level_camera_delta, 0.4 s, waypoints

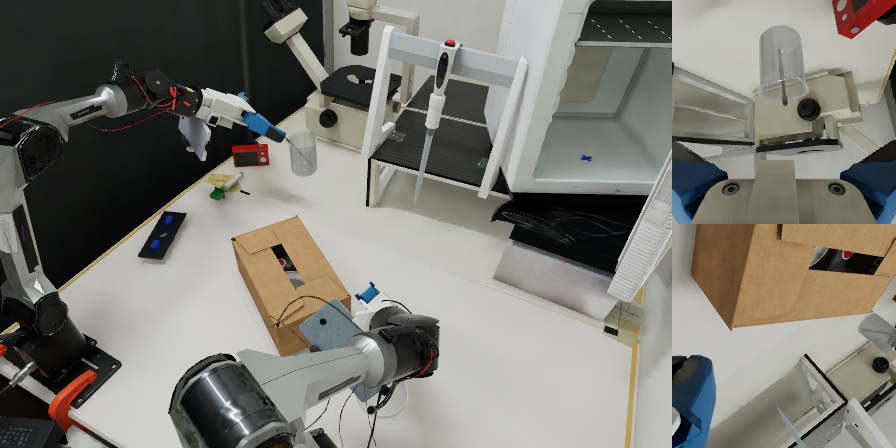R 56 703 541, -13 70 71, -64 -60 47, 0. L -162 634 1008, 63 62 47, -56 -6 82, 35. Camera 820, 0 69 72, 100 1 0

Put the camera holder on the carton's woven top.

R500500500500500500500 L452499449485482502505
